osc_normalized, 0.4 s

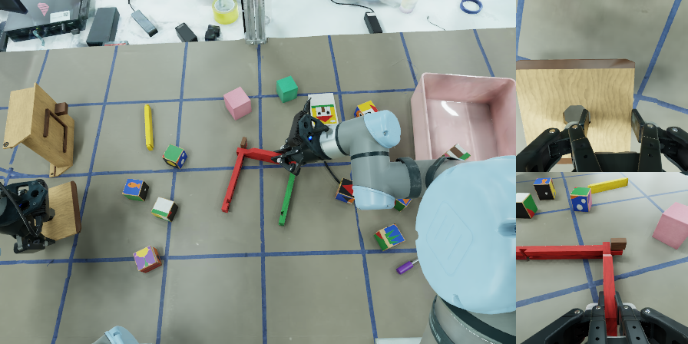R 567 -49 34, 19 68 -71, 96 -27 0, 15. L 370 497 84, 0 -1 -100, -95 -32 0, 56. Camera 177 -20 801, 41 3 -91, -2 -100 -4

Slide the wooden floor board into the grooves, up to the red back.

[0.000, 0.000, 0.000, 0.000, 0.000, 0.000, 1.00, -0.015, -0.064, 0.111, 0.000, 0.000, 0.000, 0.64]
